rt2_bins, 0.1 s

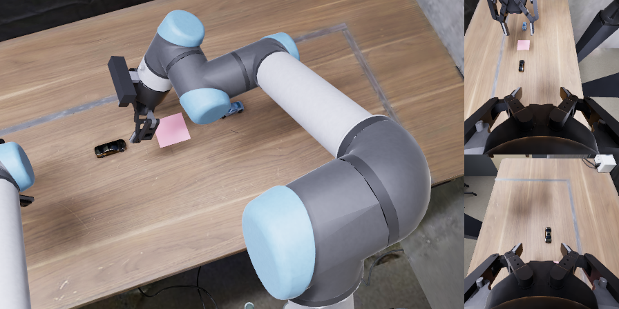R 600 76 154, 0 50 -86, 100 0 0, 85. L 519 298 203, 0 -50 -87, -100 0 0, 85. Camera 36 49 1135, 39 -14 -91, -34 -94 0

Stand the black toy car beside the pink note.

1 128 128 128 128 128 128 0 128 128 128 128 128 128 0
